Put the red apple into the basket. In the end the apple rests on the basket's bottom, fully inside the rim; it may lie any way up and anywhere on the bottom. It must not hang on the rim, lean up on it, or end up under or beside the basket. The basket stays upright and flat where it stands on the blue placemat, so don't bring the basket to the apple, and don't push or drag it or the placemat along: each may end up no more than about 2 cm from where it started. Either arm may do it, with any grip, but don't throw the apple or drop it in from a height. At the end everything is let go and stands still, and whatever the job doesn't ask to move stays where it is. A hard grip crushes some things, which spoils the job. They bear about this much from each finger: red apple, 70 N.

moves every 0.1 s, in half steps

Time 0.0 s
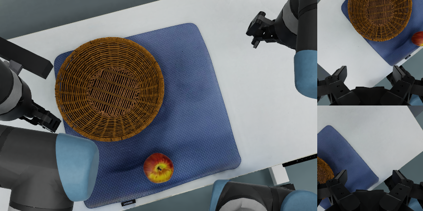C576 R558687323502600501591499458085 L437687292500600500589500455085

L510506502
L537526510
L577554514
L614584513
L643606501
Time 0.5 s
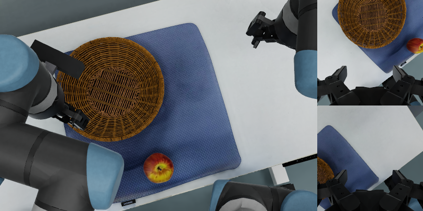C576 R558687323502600501591499458085 L452697295500600500590500455085

L661622484
L665630463
L659632443
L642628427
L619616419
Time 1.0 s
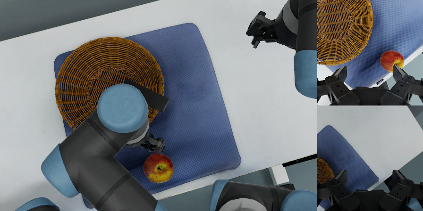C576 R558687323502600501591499458085 L484723287500600500589500455085

L590600421
L563578433
L534552454
L513526476
L500510492
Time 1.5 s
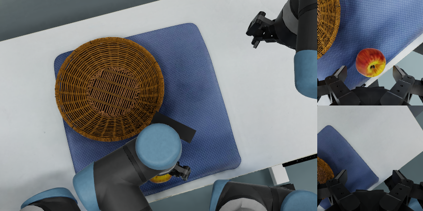C576 R558687323502600501591499458085 L499738274500600500589500455085

L496504497
L496504497
L496504497
L496504497
L498504498
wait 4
L500512498
L501524496
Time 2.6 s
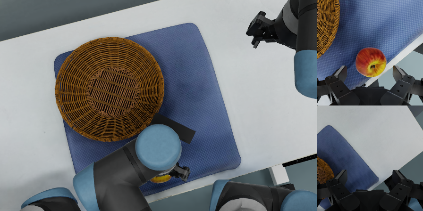C576 R558687323502600501591499458085 L498739274500600500589500455085

L501532494
L501532494
L501526494
L501526496
L500528498
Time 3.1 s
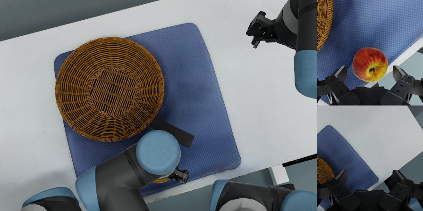C576 R558687323502600501591499458085 L498746272500600500589500455085

L500534500
L500536500
L502536500
L502524500
L500522500
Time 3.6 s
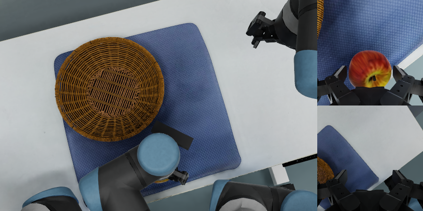C576 R558687323502600501591499458085 L498752272500600500589500455085

L500522500
L500520500500500500460
L502510500500500500460
L500502500500500500460
L500502500500500500460
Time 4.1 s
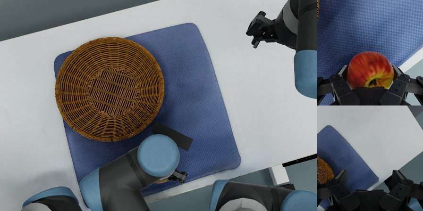C576 R558687323502600501591499458085 L498755272500600500589500455075

L497476504500500500460
L496452507500500500460
L481430533
L470424555
L457424577
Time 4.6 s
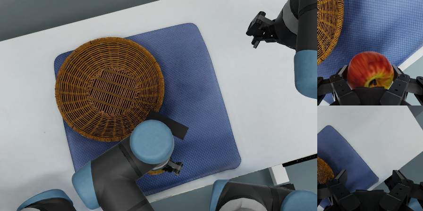C576 R558687323502600501591499458085 L494744279500600500589500455075

L457428581
L455436579
L458440573
L474462546
L489482522
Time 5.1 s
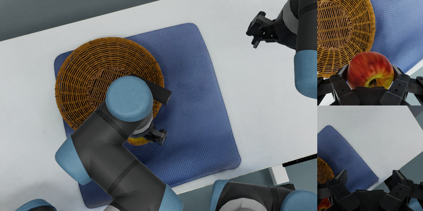C576 R558687323502600501591499458085 L486732293500600500589500455075

L502496502
L502496502
L502496502
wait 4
L497504516
L483520554
L462542604
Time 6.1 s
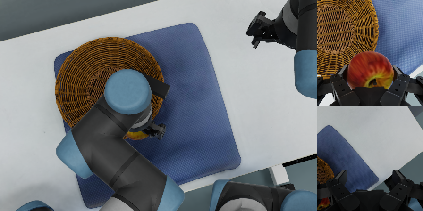C576 R558687323502600501591499458085 L485734299500600500589500455075

L434566641
L412580649
L406582628
L427562585
L463530539
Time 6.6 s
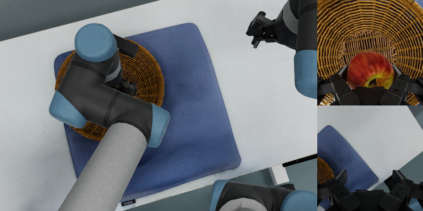C576 R558687323502600501591499458085 L468749325500600500589500455075

L490508510
hold
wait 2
L500510500
L500520500
L500524500
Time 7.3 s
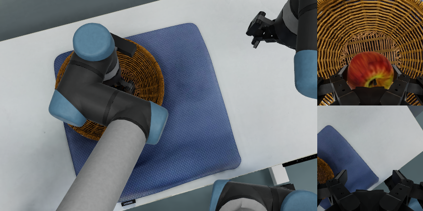C576 R558687323502600501591499458085 L467751326500600500589500455075

L498520498
L498512498500500500514
L499508496500500500510
L498504498500500500510
L499504496498500502508
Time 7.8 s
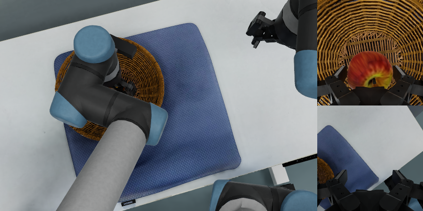C576 R558687323502600501591499458085 L467753326500600500589500455085

L498482498
L498464498
L500428500
L500410500
L502392500
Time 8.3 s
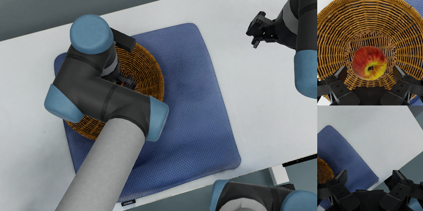C576 R558687323502600501591499458085 L467741326500600499590500455085

L502392500
L500400500
L500410500
L502444500
L502474500
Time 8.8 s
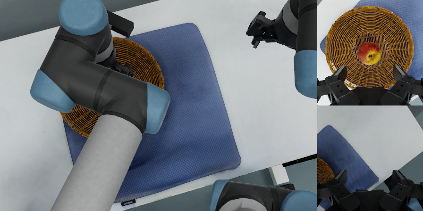C576 R558687323502600501591499458085 L467723326500600499590500455085

L500496500
hold
hold
hold
hold
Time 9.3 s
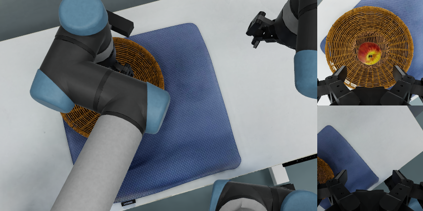C576 R558687323502600501591499458085 L467722326500600499590500455085

hold
hold
hold
hold
hold
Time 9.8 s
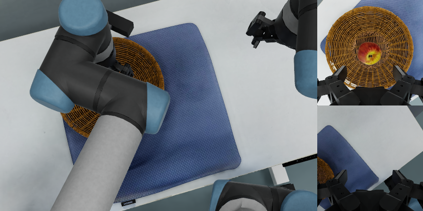C576 R558687323502600501591499458085 L467722326500600499590500455085

hold
hold
hold
hold
hold
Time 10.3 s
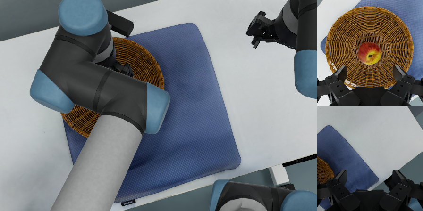C576 R558687323502600501591499458085 L467722326500600499590500455085

done
